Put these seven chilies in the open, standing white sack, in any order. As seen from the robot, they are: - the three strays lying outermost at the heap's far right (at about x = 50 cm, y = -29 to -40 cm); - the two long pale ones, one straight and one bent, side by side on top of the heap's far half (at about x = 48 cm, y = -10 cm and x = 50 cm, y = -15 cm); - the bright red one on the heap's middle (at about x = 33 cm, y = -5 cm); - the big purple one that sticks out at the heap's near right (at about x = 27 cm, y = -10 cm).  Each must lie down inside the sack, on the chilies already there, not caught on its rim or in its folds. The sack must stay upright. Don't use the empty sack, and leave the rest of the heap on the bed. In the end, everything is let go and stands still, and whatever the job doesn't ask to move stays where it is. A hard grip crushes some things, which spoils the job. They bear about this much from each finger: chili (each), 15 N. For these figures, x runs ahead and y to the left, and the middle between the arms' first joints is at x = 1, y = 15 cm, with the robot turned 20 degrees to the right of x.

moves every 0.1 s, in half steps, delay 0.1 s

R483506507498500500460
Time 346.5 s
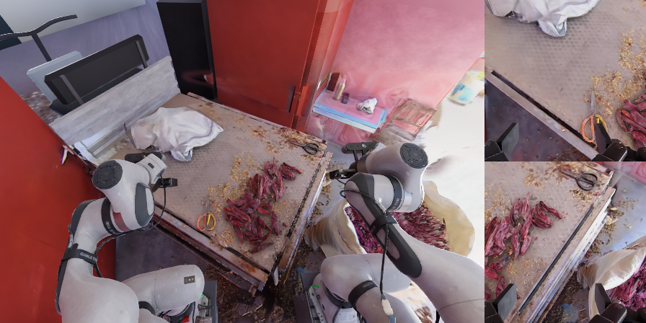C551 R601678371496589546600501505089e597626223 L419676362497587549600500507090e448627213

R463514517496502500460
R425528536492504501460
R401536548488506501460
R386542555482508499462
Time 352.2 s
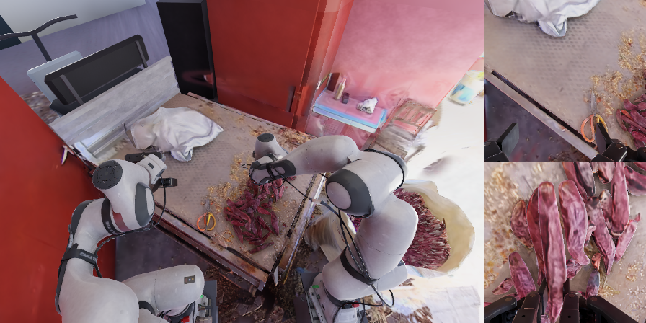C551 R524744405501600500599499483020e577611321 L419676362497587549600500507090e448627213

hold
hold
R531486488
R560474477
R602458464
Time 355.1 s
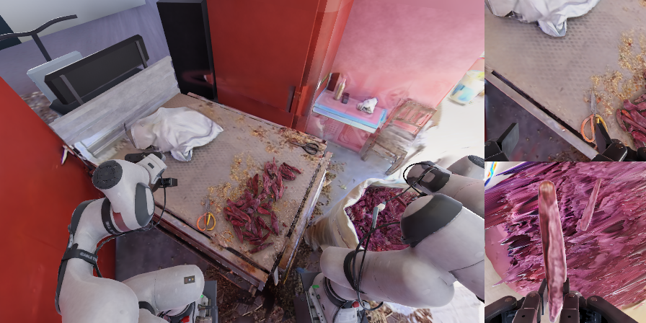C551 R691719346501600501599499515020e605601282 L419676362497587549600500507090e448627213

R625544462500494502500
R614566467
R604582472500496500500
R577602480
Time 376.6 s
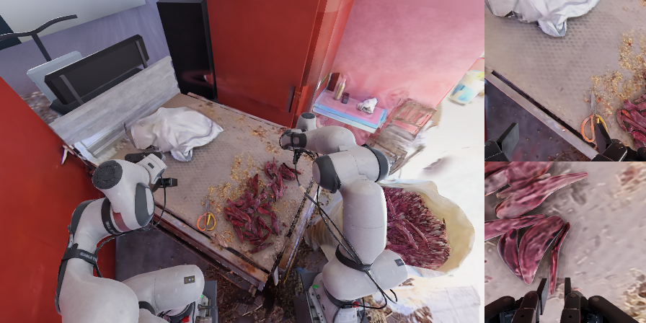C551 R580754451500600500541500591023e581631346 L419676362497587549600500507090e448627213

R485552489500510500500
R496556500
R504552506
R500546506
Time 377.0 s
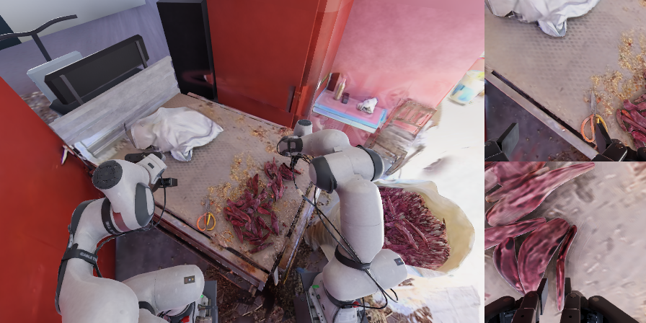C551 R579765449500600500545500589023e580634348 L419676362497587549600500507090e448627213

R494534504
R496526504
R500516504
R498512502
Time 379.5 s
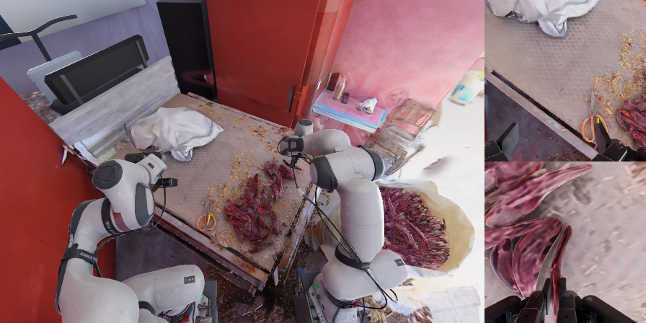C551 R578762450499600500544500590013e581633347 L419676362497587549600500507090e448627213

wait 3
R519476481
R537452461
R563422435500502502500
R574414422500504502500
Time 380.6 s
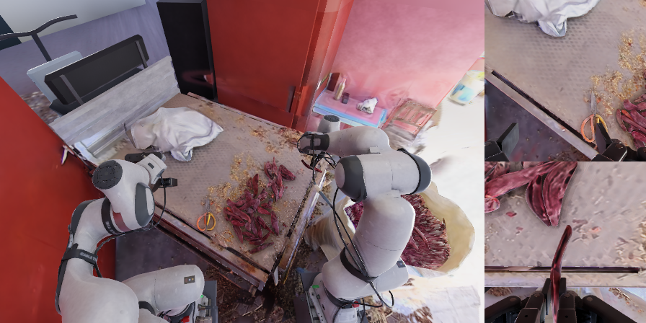C551 R603736425499600500553500584013e591611323 L419676362497587549600500507090e448627213

R589440409500520500500
R587444409500522500500
R591454407500522500500
R595460404502522498500
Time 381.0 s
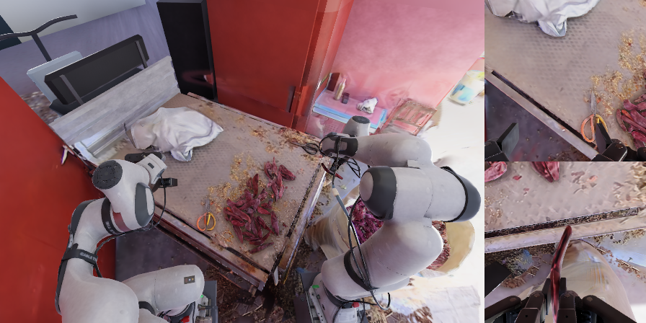C551 R622724406499600500567501574013e596603303 L419676362497587549600500507090e448627213

R597468404502524498500
R595472402500524500500
R597482402500522500500
R599486404500524500500
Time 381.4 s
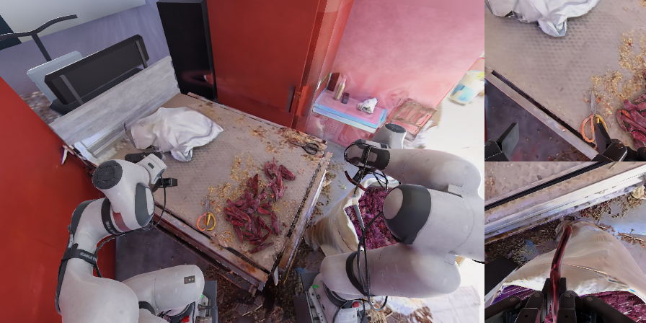C551 R643718385499600501579500561013e600600286 L419676362497587549600500507090e448627213

R599496402500524498500
R599498402500522500500
R599508404500520500500
R599514404500520500500
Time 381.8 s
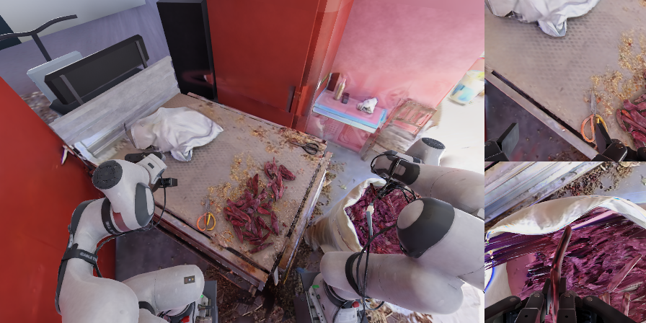C551 R664719364499600501589500546013e601600277 L419676362497587549600500507090e448627213

R595534408500518498500
R594548413500516498500
R586578423500514498500
R579592434500512498500
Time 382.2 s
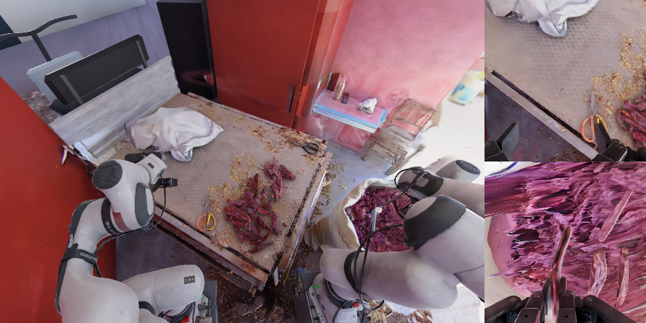C551 R685731342500600500595500532013e606602283 L419676362497587549600500507090e448627213

R555612456
R542616471
R525608490
R518598497
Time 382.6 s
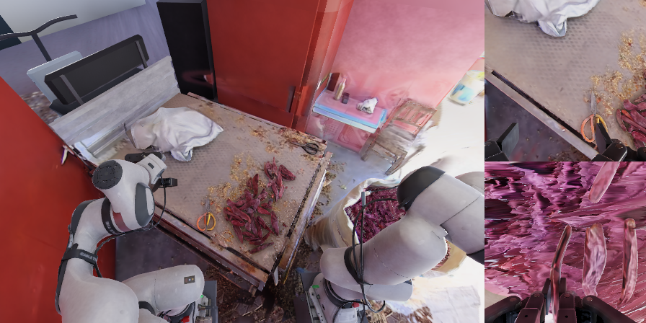C551 R692752335500600499595500530013e612605301 L419676362497587549600500507090e448627213

R508574505
R508560503
R506538504
R504528504
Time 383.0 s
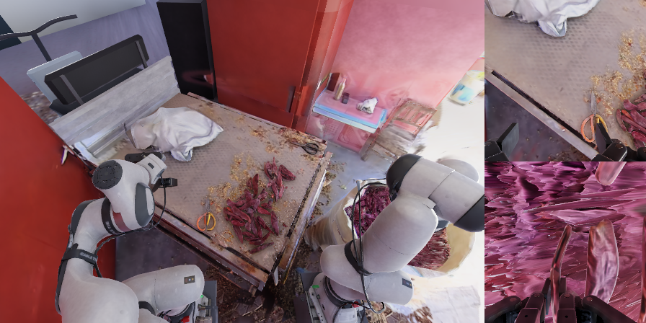C551 R692766336500600500595500531013e618611315 L419676362497587549600500507090e448627213

R504514504502500500510
R504506504502500500510
R506502502500500500508
R504502502
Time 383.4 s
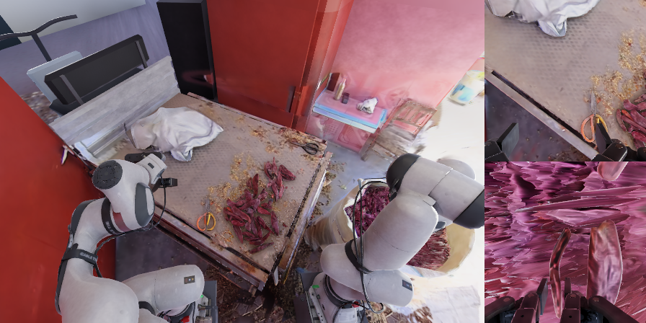C551 R692767336500600500595500530023e620612317 L419676362497587549600500507090e448627213

R504502502
hold
hold
hold
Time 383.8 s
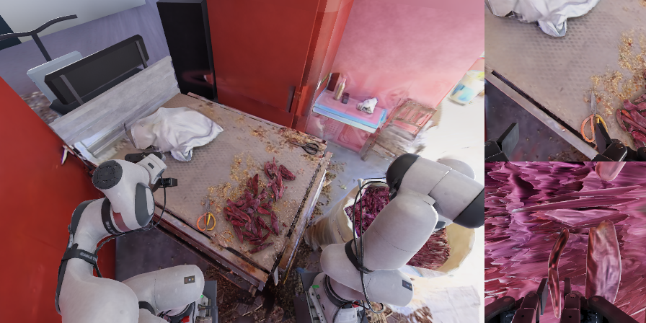C551 R693767336500600500595500530023e619612315 L419676362497587549600500507090e448627213

hold
R500476500
R500452500
R490402505
R481372508
R458366525
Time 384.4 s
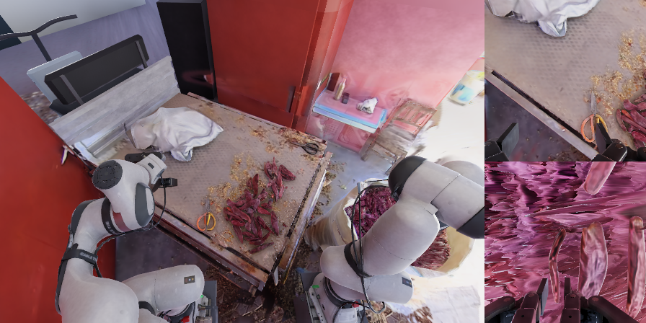C551 R692750338500600500595499531023e613606302 L419676362497587549600500507090e448627213

R443376539
R422406560498496500530
R411424573498492500530
R400454584500490500528
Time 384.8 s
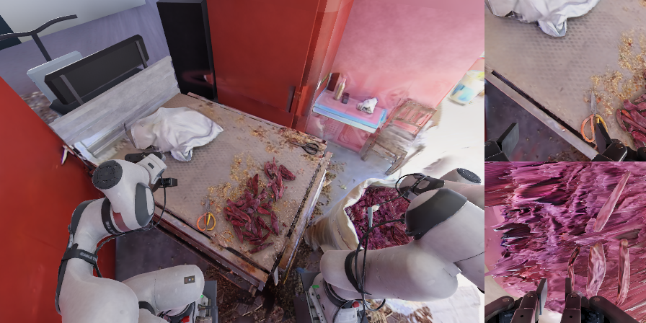C551 R678728349500600501594500533035e605601279 L419676362497587549600500507090e448627213

R396468588500490500518
R392484589500490500508
R393490591500490500500
R393498591500490502500
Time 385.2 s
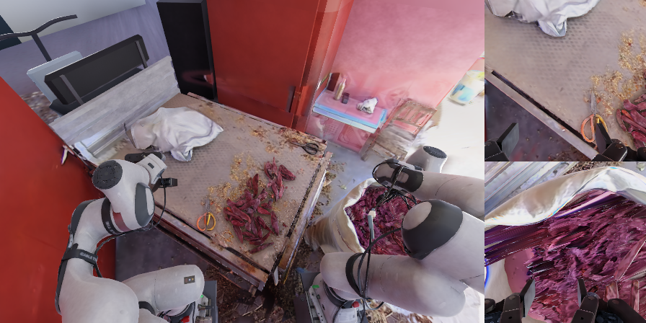C551 R656723369501600501591499541053e602601278 L419676362497587549600500507090e448627213

R395502590500488502500
R397508592500488500500
R397512592500488500500
R397520592500488502500
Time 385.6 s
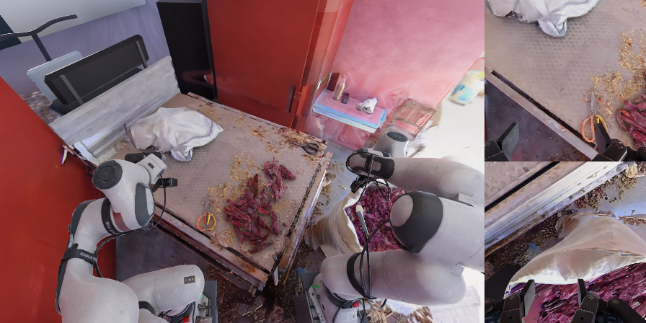C551 R634724387501600500587499550053e600601288 L419676362497587549600500507090e448627213

R397522594500490502500
R399528592500490500500
R399532590500490500500
R401540590500490502500
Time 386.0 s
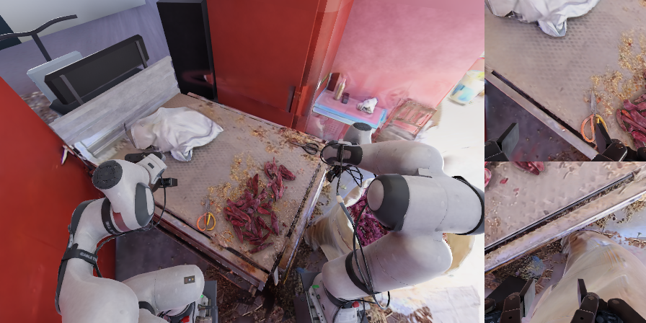C551 R611730407501600500582499557053e594603305 L419676362497587549600500507090e448627213

R403544590500490502500
R405550590500492500500
R404554588500494500500
R410556583
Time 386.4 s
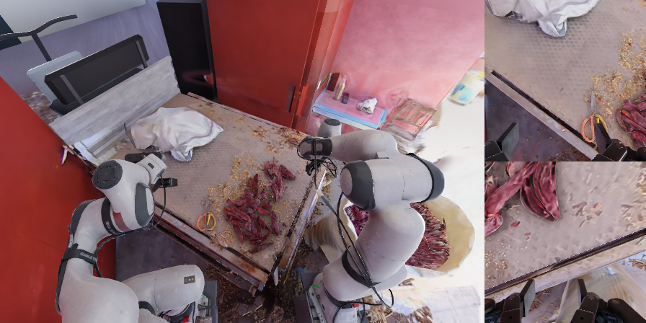C551 R591741425500600500578500562053e587611323 L419676362497587549600500507090e448627213

R416556579
R431550568
R438546559
R455536544
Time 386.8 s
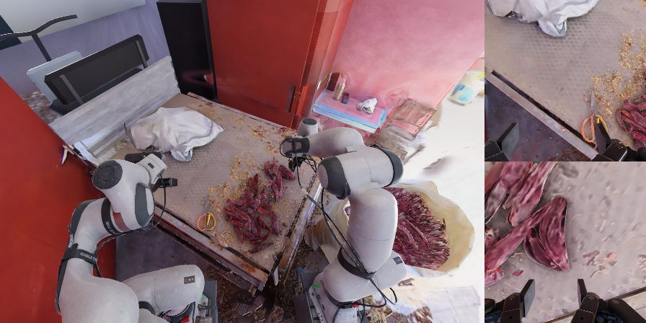C551 R574753440500600500578500562053e580623338 L419676362497587549600500507090e448627213

R461530535
R474520522
R481512517
R492504507
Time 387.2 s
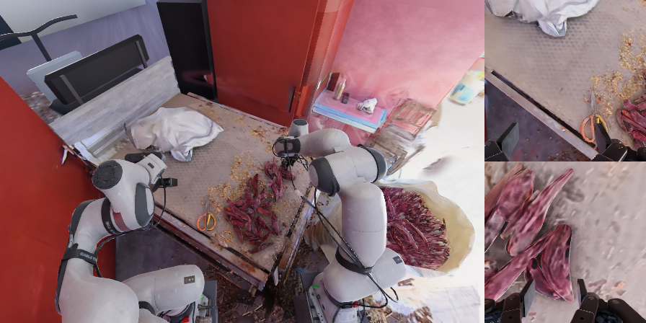C551 R569757444500600500578500562053e577628343 L419676362497587549600500507090e448627213

hold
hold
hold
R496504498493496509500
R492510499485494519500
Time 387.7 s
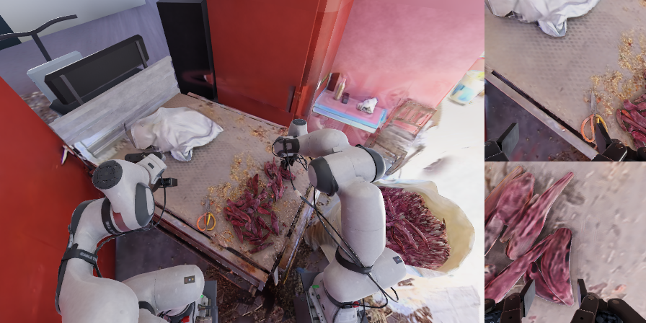C551 R568758444499600498578502563053e579630345 L419676362497587549600500507090e448627213

R494520504482494525500
R500528506482492523500
R496538502491494513500
R494542504
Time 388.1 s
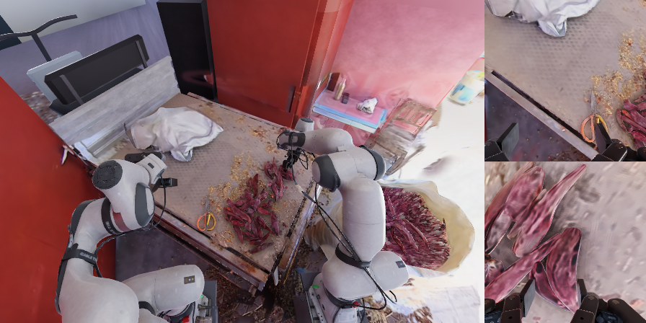C551 R568763444484598486573521564053e583636350 L419676362497587549600500507090e448627213

R494534500
R496522500
R500510504
R500508504
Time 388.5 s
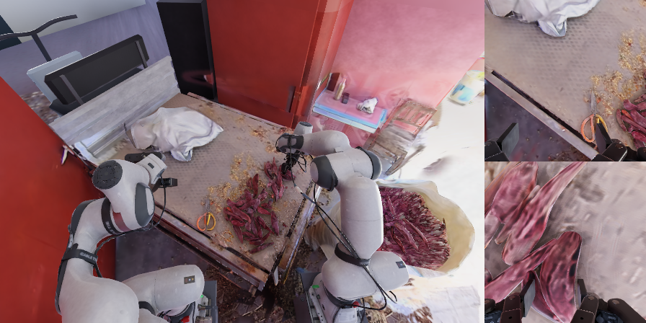C551 R568769444484598487573521565053e583639352 L419676362497587549600500507090e448627213

R504506506
R507504510
R509500511
R509502509
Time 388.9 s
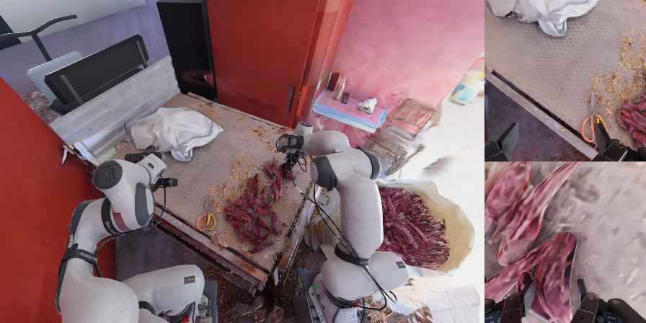C551 R569770445484598487574520565053e583640353 L419676362497587549600500507090e448627213

R506502506
R502504504
R500502502500500500489
R500502502500500500489
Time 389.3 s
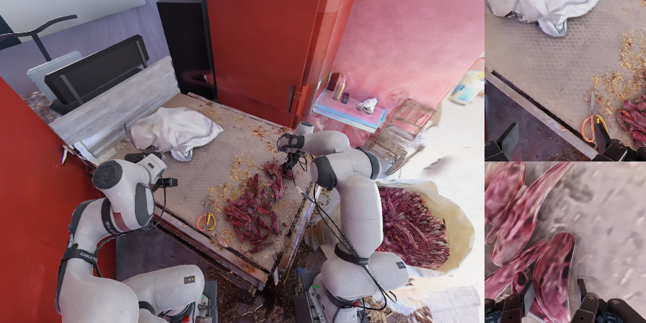C551 R570770446484598487573521565051e584641353 L419676362497587549600500507090e448627213

R500500502500500500491
hold
hold
hold
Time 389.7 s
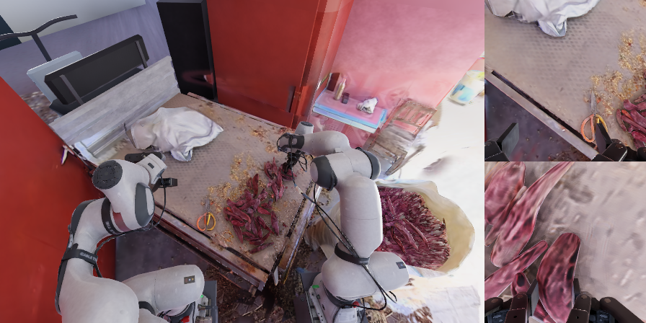C551 R570770446484598487573521565041e584640353 L419676362497587549600500507090e448627213

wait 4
R500486500
R500472498
R500444498
R502428496
R502428496
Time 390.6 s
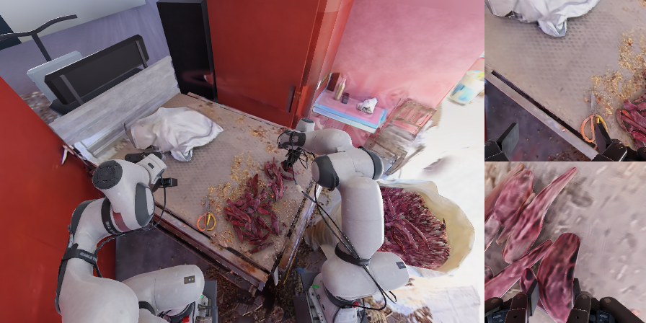C551 R569760446484598487573521565041e584637351 L419676362497587549600500507090e448627213

R502438494
R502470496
R502494496
R502506498
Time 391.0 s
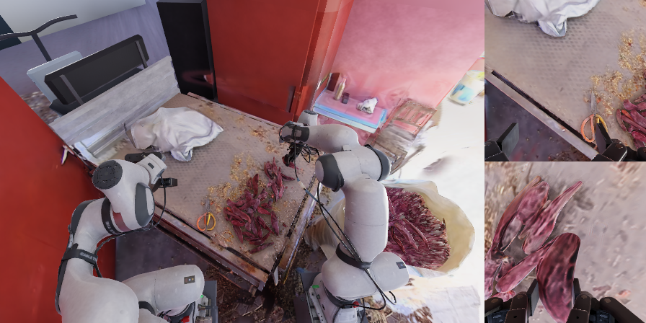C551 R570752446484598487573521564041e585632348 L419676362497587549600500507090e448627213

R500504500
hold
hold
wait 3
R518482479
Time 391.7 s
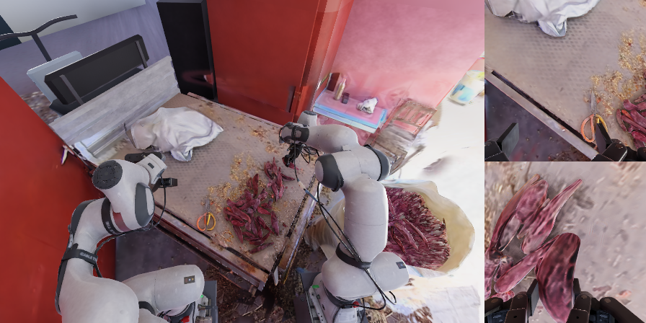C551 R570753446484598487573521565041e585631346 L419676362497587549600500507090e448627213

R537466459
R565446429
R580440416500502500500
R585444407502504498500
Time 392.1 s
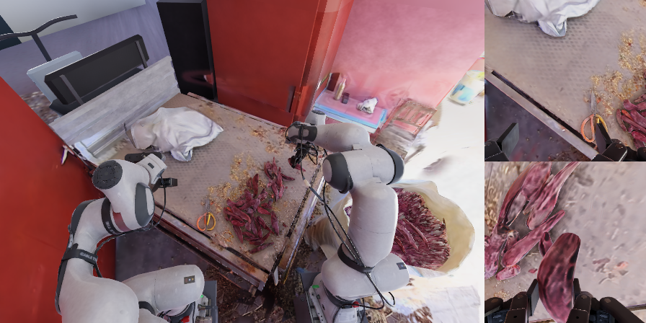C551 R581743434484598487574521564041e588621337 L419676362497587549600500507090e448627213

R583446409504506498500
R581454407504508498500
R585458405504508496500
R587462405504508496500
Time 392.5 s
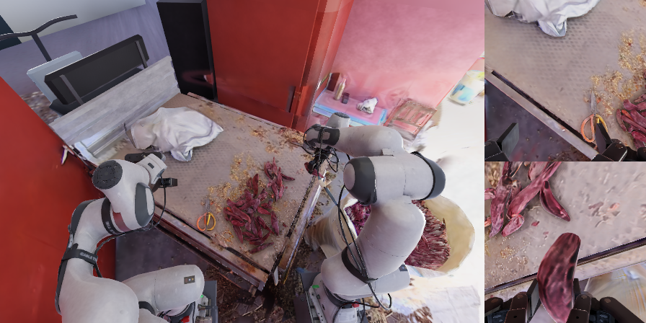C551 R600732414486598490578517559041e593608318 L419676362497587549600500507090e448627213

R585466405504508494500
R589472405504508494500
R589476405504510494500
R589480403504510496500
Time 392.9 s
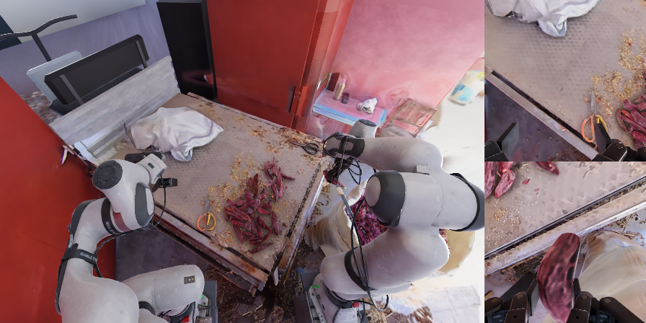C551 R618726394490599493583513554041e597602298 L419676362497587549600500507090e448627213

R591482403504510494500
R591490403504510494500
R591494405504510494500
R593500403504510496500
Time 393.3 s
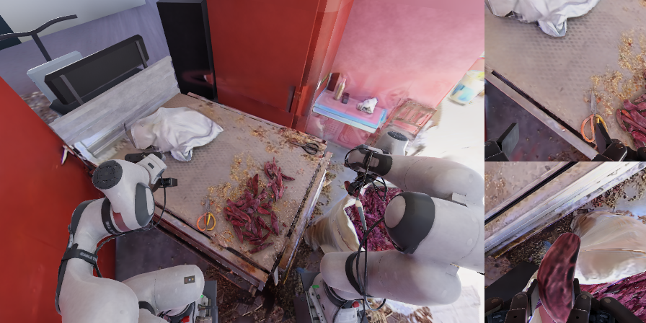C551 R640723371494600496589507546041e598600279 L419676362497587549600500507090e448627213

R593500403504510494500
R591510405504508494500
R589516405504508494500
R589532407504508496500
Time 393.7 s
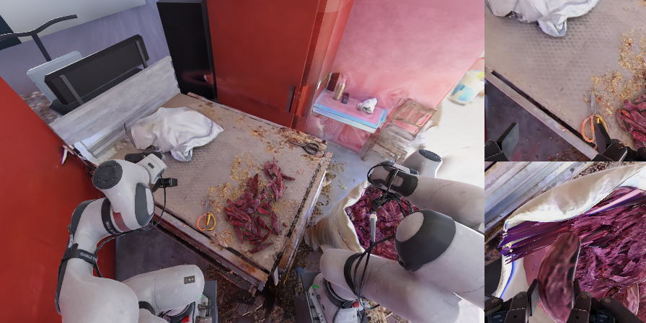C551 R657725353497600499592503540041e597601271 L419676362497587549600500507090e448627213

R587542409504508496500
R578568420502506496500
R573588428502504496500
R552604452
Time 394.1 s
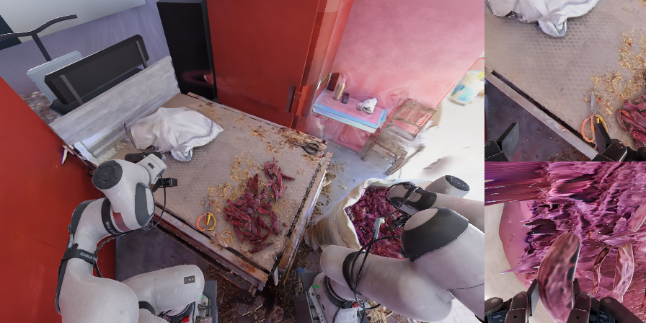C551 R673738335500600501594500535041e601601275 L419676362497587549600500507090e448627213

R540606467
R521596488
R516588495
R508568501
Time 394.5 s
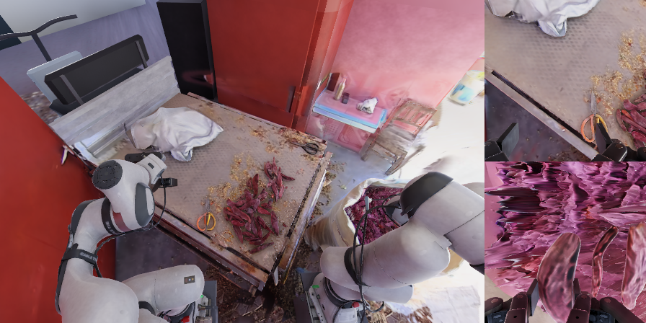C551 R678758330500600501594500535041e611603295 L419676362497587549600500507090e448627213

R506556504
R504536506
R504524502
R504510502500500500510
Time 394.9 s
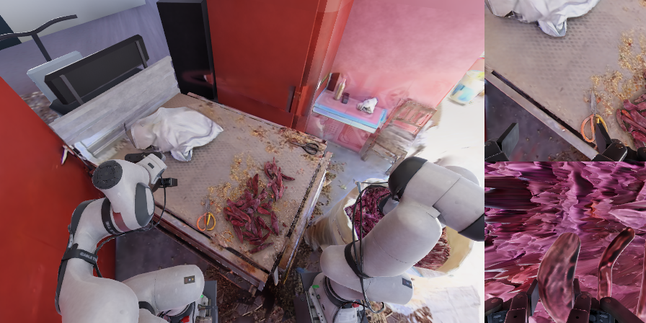C551 R678767330500600501594500535041e615607309 L419676362497587549600500507090e448627213

R504504502500500500510
R504502502500500500509
hold
hold
